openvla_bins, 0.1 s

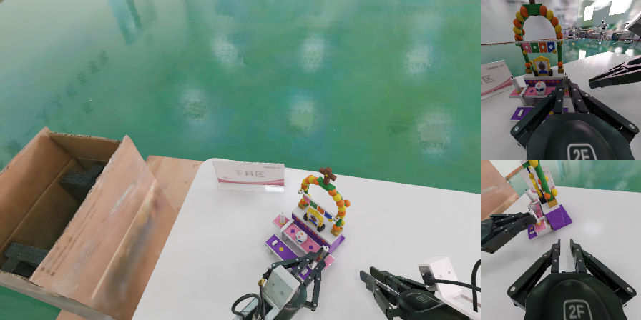R 281 250 623, -37 -14 92, 92 -16 35, 23. L 177 207 623, 73 -48 48, 68 51 -53, 10. Camera 719, -12 -64 -76

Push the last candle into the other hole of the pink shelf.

128 128 128 128 128 128 62 128 129 129 128 128 128 0
